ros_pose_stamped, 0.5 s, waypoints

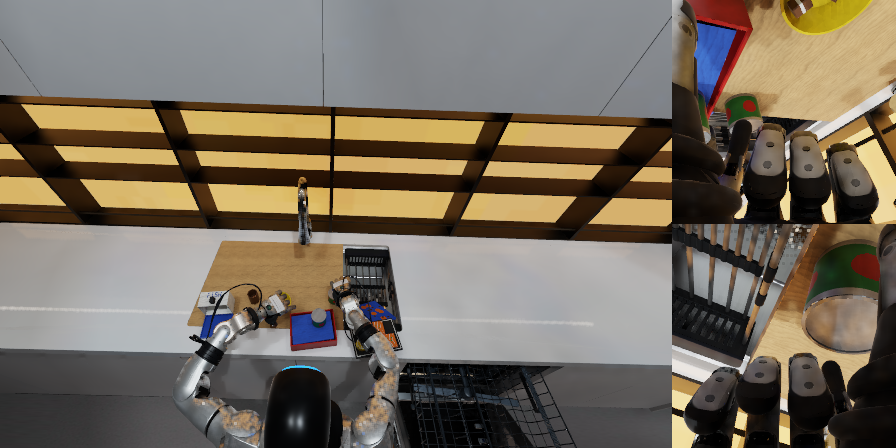R 459 -70 53, 13 6 -99, -96 -23 -14, 70, tips -13 -53 143, -14 -141 144, 3 -82 91, 19 -84 92, 32 -91 84. L 345 115 117, 13 -11 -99, 69 -71 17, 65, tips -10 63 141, -9 144 141, 6 89 85, 19 95 85, 32 100 78. Camera -66 -42 963, 71 -1 -71, 1 -100 3
right_pose: {position: {x: 0.4585, y: -0.0702, z: 0.0534}, orientation: {x: -0.784, y: 0.616, z: -0.032, w: 0.063}}
right_gripper: {position: 0.0696}
right_thumb: {thumb_x: -0.0133, thumb_y: -0.0527, thumb_z: 0.1426}
right_index: {index_x: -0.0142, index_y: -0.1406, index_z: 0.1440}
right_middle: {middle_x: 0.0034, middle_y: -0.0825, middle_z: 0.0913}
right_ring: {ring_x: 0.0187, ring_y: -0.0841, ring_z: 0.0918}
right_little: {little_x: 0.0319, little_y: -0.0911, little_z: 0.0845}
left_pose: {position: {x: 0.3448, y: 0.1152, z: 0.1173}, orientation: {x: 0.923, y: 0.374, z: 0.038, w: 0.077}}
left_gripper: {position: 0.0645}
left_thumb: {thumb_x: -0.0097, thumb_y: 0.0627, thumb_z: 0.1407}
left_index: {index_x: -0.0091, index_y: 0.1436, index_z: 0.1413}
left_middle: {middle_x: 0.0059, middle_y: 0.0888, middle_z: 0.0853}
left_ring: {ring_x: 0.0189, ring_y: 0.0951, ring_z: 0.0845}
left_little: {little_x: 0.0324, little_y: 0.1001, little_z: 0.0784}

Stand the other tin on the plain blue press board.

right_pose: {position: {x: 0.4628, y: -0.0656, z: 0.0607}, orientation: {x: -0.789, y: 0.608, z: -0.049, w: 0.067}}
right_gripper: {position: 0.0725}
right_thumb: {thumb_x: -0.0133, thumb_y: -0.0529, thumb_z: 0.1426}
right_index: {index_x: -0.0141, index_y: -0.1403, index_z: 0.1440}
right_little: {little_x: 0.0319, little_y: -0.0911, little_z: 0.0846}
left_pose: {position: {x: 0.3442, y: 0.1169, z: 0.1173}, orientation: {x: 0.923, y: 0.374, z: 0.037, w: 0.078}}
left_gripper: {position: 0.0683}
left_thumb: {thumb_x: -0.0095, thumb_y: 0.0633, thumb_z: 0.1407}
left_index: {index_x: -0.0089, index_y: 0.1431, index_z: 0.1414}
left_ring: {ring_x: 0.0189, ring_y: 0.0951, ring_z: 0.0844}
